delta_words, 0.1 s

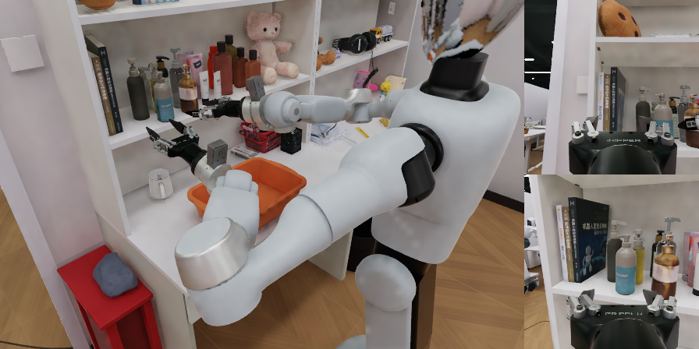R -200 409 1046, -87 16 47, 48 0 88, 80. L -268 394 885, -70 -26 67, 69 0 72, 68. Camera 835, 0 53 85, 100 0 0

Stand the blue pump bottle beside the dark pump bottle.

R right 10 down 1 near 11 tipaway 0 open 1 L right 0 open 1
